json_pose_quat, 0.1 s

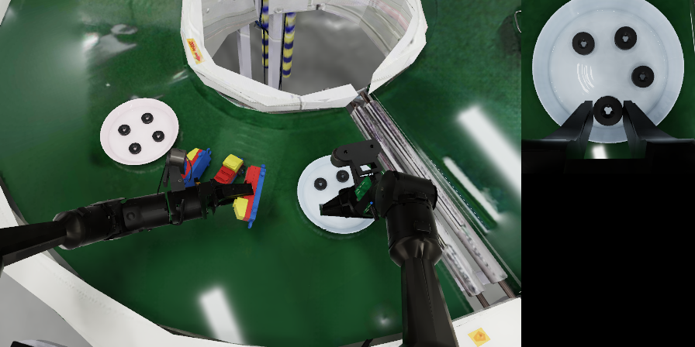R 462 -206 67, 29 17 -94, 48 -88 -1, 27. L 404 -17 131, 51 -85 -15, 8 22 -97, 31. Camera 168 -115 748, 41 13 -90, 27 -96 -1
{"right": {"position": [0.462, -0.206, 0.067], "rotation": [0.046, -0.955, -0.245, -0.163], "gripper": 0.027}, "left": {"position": [0.404, -0.017, 0.131], "rotation": [0.231, -0.137, 0.746, -0.610], "gripper": 0.031}}

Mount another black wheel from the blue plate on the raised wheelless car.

{"right": {"position": [0.457, -0.152, 0.122], "rotation": [0.063, -0.961, -0.195, -0.188], "gripper": 0.000}, "left": {"gripper": 0.000}}
